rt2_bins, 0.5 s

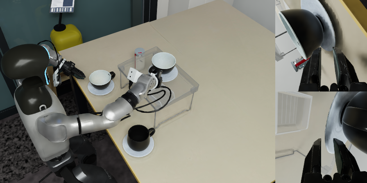R 484 -43 159, 68 40 -62, 53 31 79, 17. L 248 260 48, 59 -59 -55, -25 51 -82, 16. Camera -50 -730 1020, 36 58 -73, 85 -52 1

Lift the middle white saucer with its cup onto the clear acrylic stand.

0 124 126 131 128 128 128 199 128 128 128 128 130 128 206
